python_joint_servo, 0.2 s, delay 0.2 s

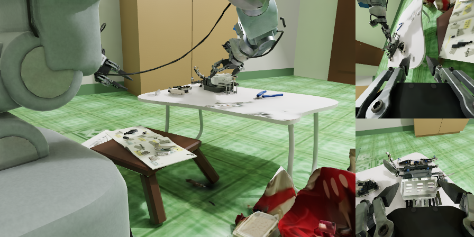R joints 6 76 -52 38 49 -12 -44, 710 69 58, 28 74 -62, 94 -35 0, 101. L joints 26 3 62 -117 -1 -14 -14, 356 229 56, 62 -61 -49, -70 -17 -69, 41. Camera -288 -665 232, 68 68 -28, 70 -71 -1
right.servo_j([0.104, 1.330, -0.908, 0.655, 0.858, -0.204, -0.777])
right.gripper.move(0.101)
left.servo_j([0.456, 0.045, 1.080, -2.039, -0.009, -0.249, -0.241])
left.gripper.move(0.041)

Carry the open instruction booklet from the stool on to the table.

right.servo_j([0.086, 1.109, -0.865, 0.976, 0.921, -0.311, -0.697])
left.servo_j([0.514, 0.009, 1.139, -1.841, 0.662, -0.341, -0.536])
left.gripper.move(0.044)
